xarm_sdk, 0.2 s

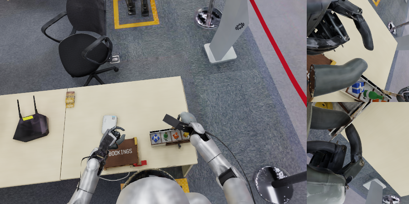R 495 -155 133, -18 39 -90, 97 24 -10, 0, tips -23 156 33, -7 149 78, -19 120 31, -40 123 35, -59 115 34. L 419 139 246, 13 -99 -9, -99 -14 6, 20, tips 44 -120 83, 40 -148 118, 16 -111 61, -1 -116 67, -23 -112 66. Camera 35 -6 1305, 46 -1 -89, -6 -100 -2
right.set_servo_cartesian([495.3, -154.8, 132.6, -173.9, -24.7, 101.2])
right.set_gripper_position(0)
right.move_thumb(-23.1, 155.7, 33.1)
right.move_index(-7.1, 149.3, 77.6)
right.move_middle(-19.2, 120.3, 30.5)
right.move_ring(-39.7, 123.0, 35.3)
right.move_little(-58.9, 115.1, 34.3)
left.set_servo_cartesian([419.1, 139.2, 245.8, 147.1, -83.6, -49.5])
left.set_gripper_position(186)
left.move_thumb(44.5, -120.2, 83.5)
left.move_index(40.1, -147.6, 118.2)
left.move_middle(16.2, -110.7, 60.7)
left.move_ring(-1.3, -115.6, 67.1)
left.move_little(-22.6, -112.3, 65.9)

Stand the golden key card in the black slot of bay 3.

right.set_servo_cartesian([496.3, -155.8, 125.8, -174.0, -24.6, 101.1])
right.move_thumb(-23.5, 155.7, 33.1)
right.move_index(-7.2, 149.5, 77.6)
left.set_servo_cartesian([419.1, 139.2, 245.8, 147.8, -83.6, -50.0])
left.set_gripper_position(236)
left.move_thumb(44.5, -120.3, 82.8)
left.move_index(40.1, -146.8, 118.0)
left.move_middle(16.1, -110.8, 60.6)
